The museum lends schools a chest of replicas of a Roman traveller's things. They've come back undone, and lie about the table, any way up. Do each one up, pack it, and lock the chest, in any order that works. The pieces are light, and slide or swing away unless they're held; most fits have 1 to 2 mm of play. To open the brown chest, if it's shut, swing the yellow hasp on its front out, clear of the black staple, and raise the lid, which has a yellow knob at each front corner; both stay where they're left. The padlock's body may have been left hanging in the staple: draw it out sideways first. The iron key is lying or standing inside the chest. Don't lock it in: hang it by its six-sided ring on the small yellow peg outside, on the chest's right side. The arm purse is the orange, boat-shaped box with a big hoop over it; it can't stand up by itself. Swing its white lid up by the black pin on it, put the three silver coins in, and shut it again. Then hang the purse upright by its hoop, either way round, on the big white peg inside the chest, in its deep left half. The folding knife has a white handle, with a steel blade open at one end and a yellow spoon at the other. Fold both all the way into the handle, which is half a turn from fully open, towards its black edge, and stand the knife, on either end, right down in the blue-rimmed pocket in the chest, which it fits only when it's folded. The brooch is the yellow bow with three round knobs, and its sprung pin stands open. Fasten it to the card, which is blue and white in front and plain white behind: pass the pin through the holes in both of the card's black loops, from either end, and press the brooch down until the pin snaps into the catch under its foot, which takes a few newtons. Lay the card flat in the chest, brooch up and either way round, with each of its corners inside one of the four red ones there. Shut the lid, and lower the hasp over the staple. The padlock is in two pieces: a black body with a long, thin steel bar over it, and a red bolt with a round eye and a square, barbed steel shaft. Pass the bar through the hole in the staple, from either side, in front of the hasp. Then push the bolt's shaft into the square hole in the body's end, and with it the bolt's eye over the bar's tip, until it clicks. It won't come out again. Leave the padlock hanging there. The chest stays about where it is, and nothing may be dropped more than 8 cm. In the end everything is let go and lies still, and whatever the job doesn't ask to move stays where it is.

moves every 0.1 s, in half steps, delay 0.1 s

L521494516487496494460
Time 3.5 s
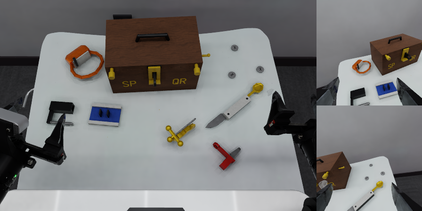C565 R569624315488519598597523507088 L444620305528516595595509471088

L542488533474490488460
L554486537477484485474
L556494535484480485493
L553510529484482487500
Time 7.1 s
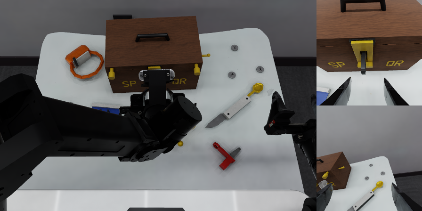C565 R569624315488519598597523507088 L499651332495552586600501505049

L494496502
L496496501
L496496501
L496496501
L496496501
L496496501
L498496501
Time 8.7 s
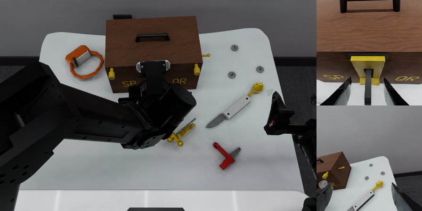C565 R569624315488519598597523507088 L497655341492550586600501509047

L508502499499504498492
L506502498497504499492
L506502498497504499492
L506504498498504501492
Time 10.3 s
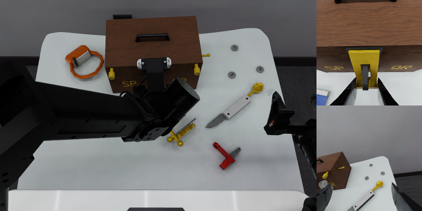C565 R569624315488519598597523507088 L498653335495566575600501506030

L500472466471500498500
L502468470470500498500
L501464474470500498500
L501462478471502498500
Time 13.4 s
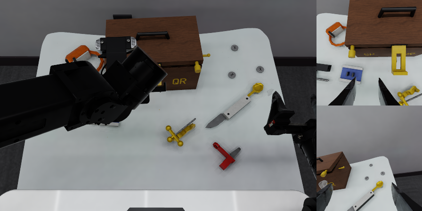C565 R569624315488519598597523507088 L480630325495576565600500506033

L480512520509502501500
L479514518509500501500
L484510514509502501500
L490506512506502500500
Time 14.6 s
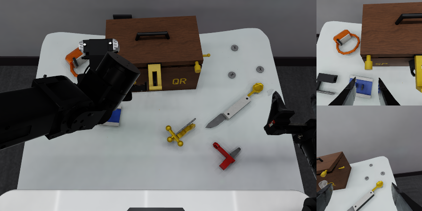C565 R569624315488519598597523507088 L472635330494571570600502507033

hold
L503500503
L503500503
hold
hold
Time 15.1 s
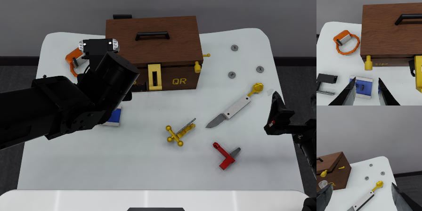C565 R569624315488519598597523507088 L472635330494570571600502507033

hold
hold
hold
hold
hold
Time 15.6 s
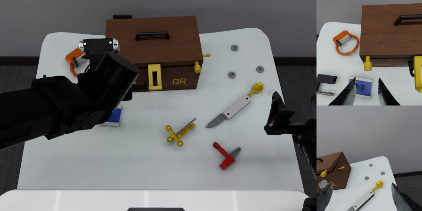C565 R569624315488519598597523507088 L472635330495570571600501506033

hold
L500512523497500499500
L500522547495502498500
L502526551
L504524539
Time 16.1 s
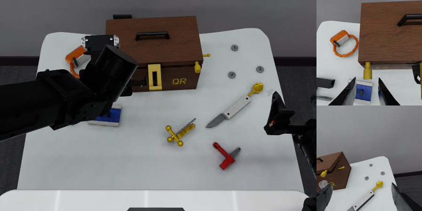C565 R569624315488519598597523507088 L472639336495573569600501506033

L505514519501502497494
L503500509501500497494
L504494505501500497488
L503496503500500500488
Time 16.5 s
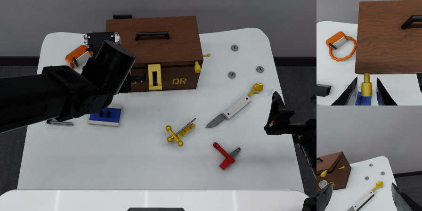C565 R569624315488519598597523507088 L472641339496573569600500506024

L503498501500500500488
L502498499500500500490
L502498499500500500492
L502500499500500500492
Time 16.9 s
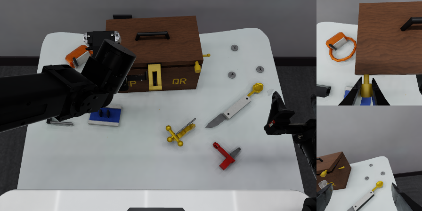C565 R569624315488519598597523507088 L472641339496572569600500506014

L502500499500500500495
L502498499500500500495
L503482501500500500504
L501468504502500499500
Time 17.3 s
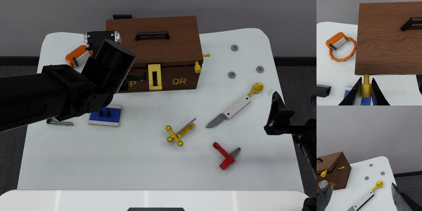C565 R569624315488519598597523507088 L472641339496573569600500506014

L500450506
L500434513506500500500
L499422522509500501500
L498416529511500502500
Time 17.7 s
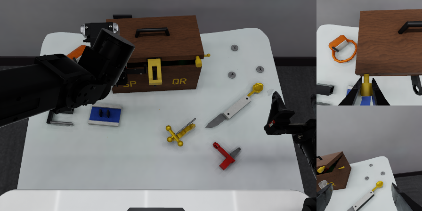C565 R569624315488519598597523507088 L472633340496574568600500505014

L497412537513500501500
L497408544515498501500
L496410553517498500500
L496412559517498500500
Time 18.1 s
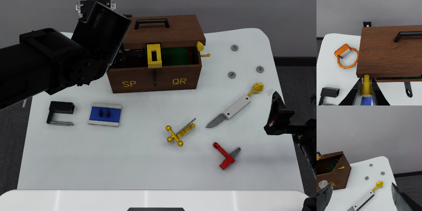C565 R569624315488519598597523507088 L472621346496572570600501505014

L496420563515498501500
L499426566515500499500
L498432571516500498500
L499438573516500498500
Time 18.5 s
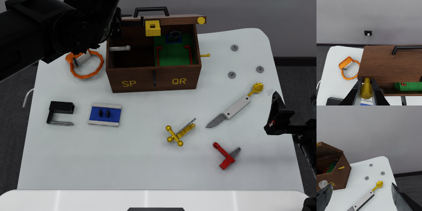C565 R569624315488519598597523507088 L471611356495569572600501505014

L501446577515500499500
L501454577512500498500
L501464577512500498500
L500472575510500498500
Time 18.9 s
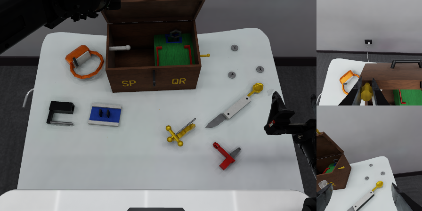C565 R569624315488519598597523507088 L470604369495565576600501506014

L501478572510502498500
L500484570508502499500
L501490559508502497500
L502494551506502498500
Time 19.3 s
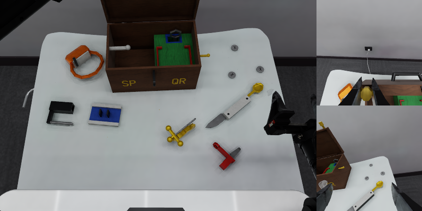C565 R569624315488519598597523507088 L469602382495562578600501506014

L501496544506500498500
L503498544506500498500
L502500540
L502500535506502498500
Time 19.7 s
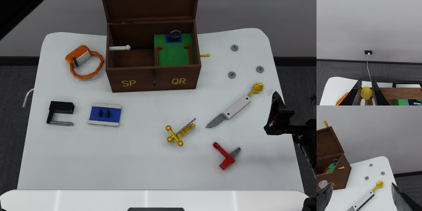C565 R569624315488519598597523507088 L469602389495560580600501506014

L504500522
L504498511
L504494505501500497518
L505490502501500497518
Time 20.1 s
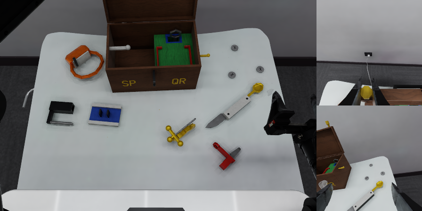C565 R569624315488519598597523507088 L469603392495559580600501506019

L503492501502500499512
L502492499
L501478485
L502462471
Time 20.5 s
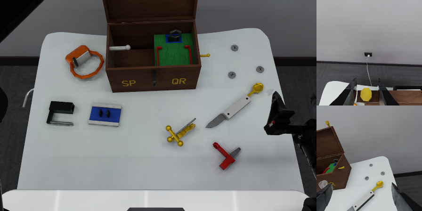C565 R569624315488519598597523507088 L469603392495560580600501506031

L503450461
L504446458
L501468474
L500486487
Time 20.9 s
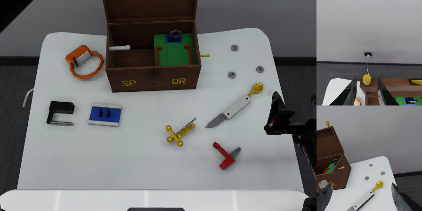C565 R569624315488519598597523507088 L470595386496559581600501505031

L498494494
L499494496
L499492496
L499492496
L499492496
L499492496
L499492496
L499492498
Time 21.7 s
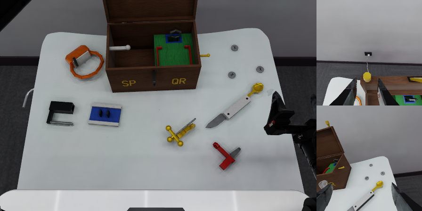C565 R569624315488519598597523507088 L469595385495559580600501505031

L499492498
L499492498
L499492498
R484486521492500495460 L493490470497506499500
R466472540484500491460 L489490440494512502500
R464452552488502490472 L488486432494516502500
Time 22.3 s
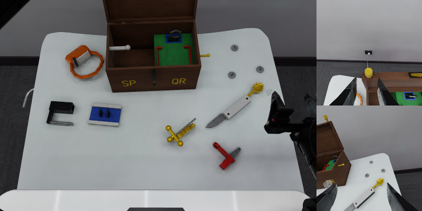C565 R565624318487528595598520507054 L468595380497561579600502503031

R462460552490504491492 L486496433494516502500
R455482551486504492500 L484510433494516502500
R448492551486504492500 L480514435494514502500
R448494551487504494500 L480512439496514501500
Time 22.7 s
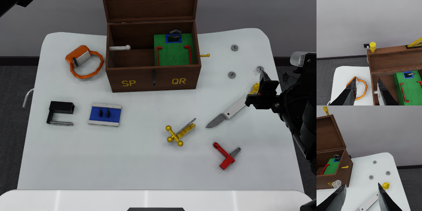C565 R556621328489539591599514506047 L464596366503565576600503493031

R448498551489504493500 L480514439498514501500
R448502549487504494500 L482516439498514501500
R447504547487504494500 L479516437498514501500
R446508545486504492500 L479518437498514501500
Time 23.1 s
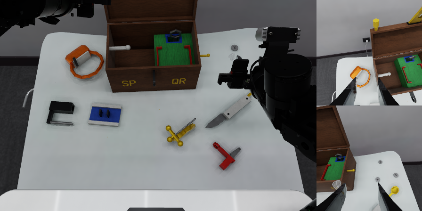C565 R545621338492548587599510504047 L459599353508567574599504486031

R448514545486504490500 L480518439498516501500
R450518544486504490500 L480520439497516499500
R450518544485504493500 L480520439497514499500
R449520542485502493500 L481520437498514501500
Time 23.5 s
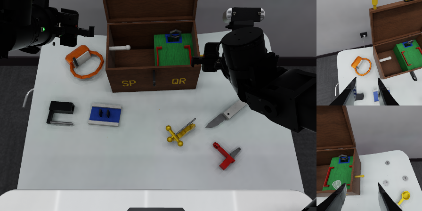C565 R533625347495557582600505503047 L454603340513569571598503478031

R449522542484502491500 L481522437498516501500
R451524541483502489500 L479524437497516499500
R453524541483502489500 L479526437497516499500
R455528540483504489500 L480528435496516500500
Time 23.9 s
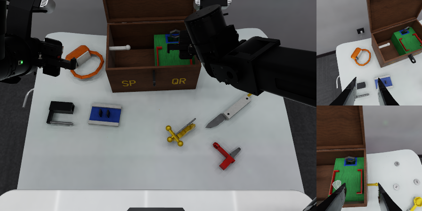C565 R523629356497565576600500504047 L449607328519569570596503471031

R457532539483504489500 L482530434496516500500
R462530535485502488500 L484530440496516501500
R479520523490502491500 L491522459498512501500
R487518517491502493500 L497522474497514499500
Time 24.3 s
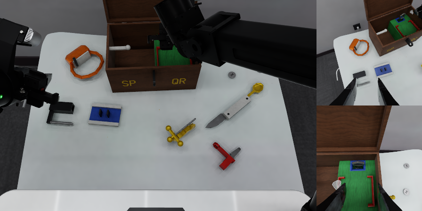C565 R514635363501572570600495504047 L445611317524570567593503464031

R490520519492502495500 L499526479499514498500
R492522518492502495500 L501526480497514499500
R495518515492502495500 L501518487499512498500
R496514512492502496500 L503514490501510497500
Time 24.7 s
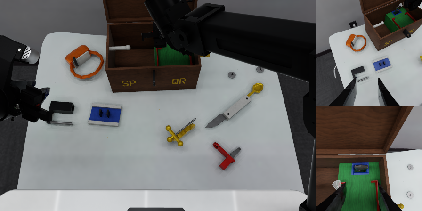C565 R512639367504575566600492503047 L444616314528571565591502458031

R497510510492500496500 L503512490501508497500
R498510507494500496500 L504510494501508497500
R498510505495500498500 L502508495499508498500
R496510506495500498500 L504510492499508498500
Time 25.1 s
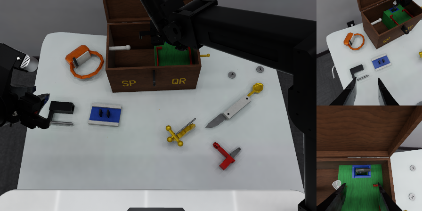C565 R511641369505577564599490504047 L444618312531570564590502456031

R498508505 L504510492499508498500
R501504502 L504508494
R503500501 L506504498
L506502500
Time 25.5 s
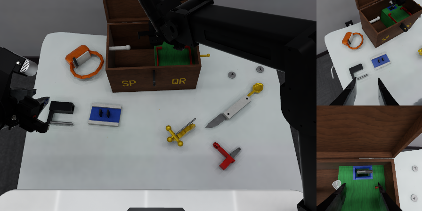C565 R510643370505578563599490504047 L443619311532570564589502454031

L504502500
L504502500
L506502500
L506500500
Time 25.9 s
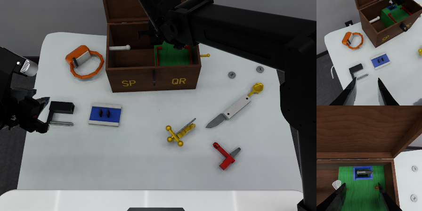C565 R510642370506578562599490504047 L443619311532570563589502454031

L504502500
hold
L504500500
L504500500
L504502500
L506502500
R503516509500492500500 L506500500
R508532521501484502500 L504500500
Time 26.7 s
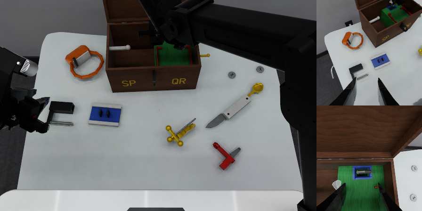C565 R510643370505578562599490505047 L443619311532570563589502454031

R505538526501484504500
R500532523503490501500 L504502499
R492524520503494501500 L504502500
R492524518 L504502500
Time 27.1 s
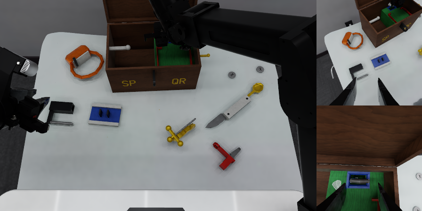C565 R512649374501578563599490511047 L443619311532570564589502454031

R497514514501498502475 L506502500
R496504508501498502475 L506500500
R495498504501498502487 L504500500
R494498502503500501489
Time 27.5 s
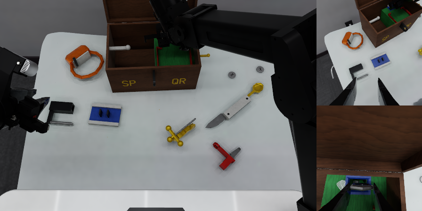C565 R512651376500578562599490512034 L443619311532570563589502454031

R496498501503500501489 L504500500
R498500501503500501489 L504500499
R497482499 L504502499
R498464494 L504500500
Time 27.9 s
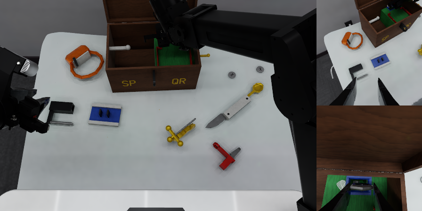C565 R512651376500578562599491512034 L444619311532570563588501453031

R499436492
R497414497
R498406494
R500408487
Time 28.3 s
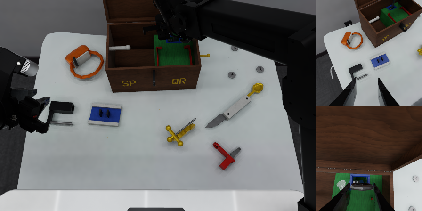C565 R512639375499578563599491512034 L444619311533570563588501453031

R501406480
R502400478
R503434486
R504472494
